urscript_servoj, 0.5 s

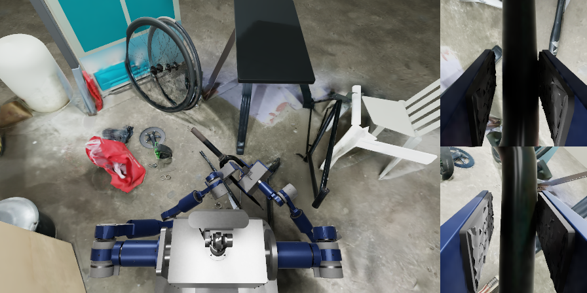R joints -81 67 62 -132 15 61 -16, 474 -114 433, 79 47 -39, 61 -65 46, 27. L joints -108 -123 153 -91 16 102 84, 435 -54 385, 45 -26 -85, -46 75 -47, 26. Camera -142 3 1584, 53 -1 -85, 1 -100 2
servoj([-1.4132, 1.1770, 1.0887, -2.3092, 0.2556, 1.0638, -0.2790]) # right
rq_move(176) # right
servoj([-1.8878, -2.1419, 2.6763, -1.5855, 0.2878, 1.7760, 1.4590]) # left
rq_move(177) # left

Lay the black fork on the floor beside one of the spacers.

servoj([-1.4098, 1.1772, 1.0874, -2.3086, 0.2519, 1.0514, -0.2704]) # right
rq_move(94) # right
servoj([-1.8636, -2.1144, 2.6883, -1.6149, 0.2906, 1.7693, 1.4560]) # left
rq_move(255) # left
